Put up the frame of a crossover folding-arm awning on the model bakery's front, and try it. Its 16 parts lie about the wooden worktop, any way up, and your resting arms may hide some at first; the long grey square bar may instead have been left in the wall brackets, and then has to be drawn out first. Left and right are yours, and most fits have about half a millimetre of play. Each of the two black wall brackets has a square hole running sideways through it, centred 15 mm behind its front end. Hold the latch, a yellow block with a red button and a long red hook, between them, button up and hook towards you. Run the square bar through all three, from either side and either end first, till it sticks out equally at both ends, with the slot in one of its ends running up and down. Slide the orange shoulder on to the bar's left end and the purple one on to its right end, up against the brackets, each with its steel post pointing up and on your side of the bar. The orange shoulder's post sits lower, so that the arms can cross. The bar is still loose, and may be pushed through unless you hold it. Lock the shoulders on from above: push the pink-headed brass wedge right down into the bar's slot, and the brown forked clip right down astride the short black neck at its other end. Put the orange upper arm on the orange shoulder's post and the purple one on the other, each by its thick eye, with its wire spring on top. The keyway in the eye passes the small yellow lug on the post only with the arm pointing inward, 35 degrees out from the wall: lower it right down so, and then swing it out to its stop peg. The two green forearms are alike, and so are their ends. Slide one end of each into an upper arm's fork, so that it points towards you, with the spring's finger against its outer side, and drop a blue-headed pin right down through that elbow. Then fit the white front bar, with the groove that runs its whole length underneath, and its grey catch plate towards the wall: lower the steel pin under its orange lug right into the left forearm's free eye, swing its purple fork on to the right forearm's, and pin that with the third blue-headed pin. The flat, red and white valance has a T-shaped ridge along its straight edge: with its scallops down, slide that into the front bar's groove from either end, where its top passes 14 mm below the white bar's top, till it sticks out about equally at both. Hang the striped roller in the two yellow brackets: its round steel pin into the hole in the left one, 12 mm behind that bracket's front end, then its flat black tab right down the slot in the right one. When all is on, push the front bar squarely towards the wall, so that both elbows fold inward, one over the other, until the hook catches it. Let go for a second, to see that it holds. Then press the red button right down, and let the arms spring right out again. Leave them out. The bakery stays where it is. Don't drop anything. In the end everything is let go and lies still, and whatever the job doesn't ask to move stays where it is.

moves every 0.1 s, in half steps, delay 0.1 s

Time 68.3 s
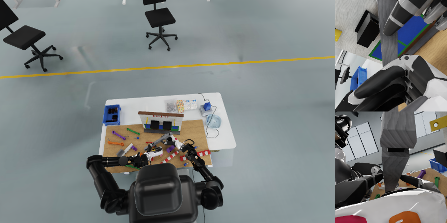C561 R487778340401486499494532595026e574762263 L475786335491534594555580477020e398723289

R500500498500500500476
R500502498500500500485
R500502500500500500485
R500500500500500500485
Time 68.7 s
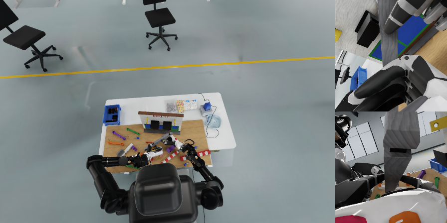C561 R487778340401486499495532595019e574762263 L475786335491534594555580477020e398723289

R498500500
hold
R500500500
hold
L500500500500500500514
L500500500500500500506
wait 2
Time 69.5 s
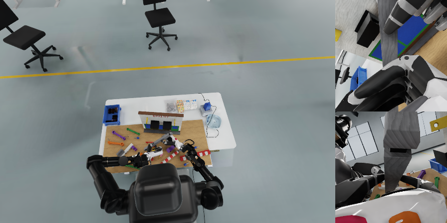C561 R487778340401486499495532595019e574762263 L475786335491534594555580477020e398723289

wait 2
L500500500500500500509
L500500500500500500509
L500500500500500500506
hold
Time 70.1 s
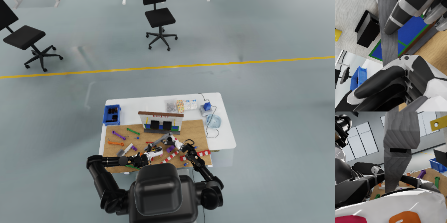C561 R487778340401487499494532595019e574762263 L475786335491534594555580477024e398723289

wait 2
L500500500500500500507
L500500500500500500507
L500500500500500500505
hold
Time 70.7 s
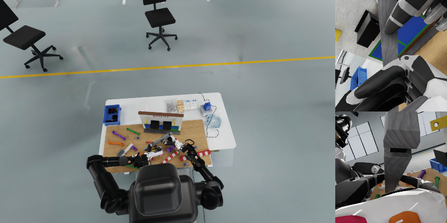C561 R487778340401486499494532595019e574762263 L475786335491534594555580477027e398723289

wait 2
L501496490
L502494482
L503490466
L502486456
